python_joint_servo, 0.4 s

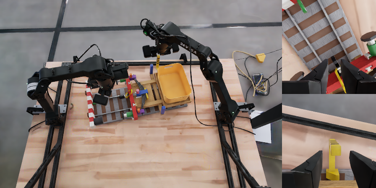R joints -40 132 133 -80 9 38, 328 -104 158, 25 5 -97, 20 -98 0, 33. L joints 12 102 99 -87 -9 -150, 94 150 200, 14 1 -99, 95 -29 13, 15. Camera -315 -10 1017, 43 1 -90, -1 -100 -1
right.servo_j([-0.695, 2.301, 2.317, -1.404, 0.161, 0.668])
right.gripper.move(0.033)
left.servo_j([0.211, 1.785, 1.721, -1.512, -0.150, -2.621])
left.gripper.move(0.015)

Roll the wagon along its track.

right.gripper.move(0.034)
left.servo_j([0.251, 1.751, 1.646, -1.476, -0.076, -2.814])
left.gripper.move(0.014)
